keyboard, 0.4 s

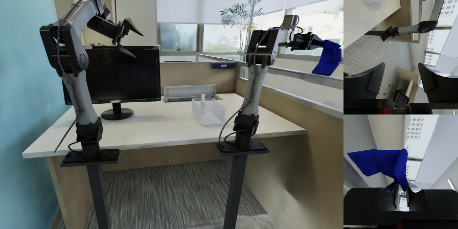R 724 0 961, 97 14 18, 13 -99 5, 17. L -143 2 792, 89 43 15, 45 -88 -15, 86. Camera 428, 0 35 93, 100 0 0

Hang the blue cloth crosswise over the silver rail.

R> a15 f47 s4 x16 L> w1
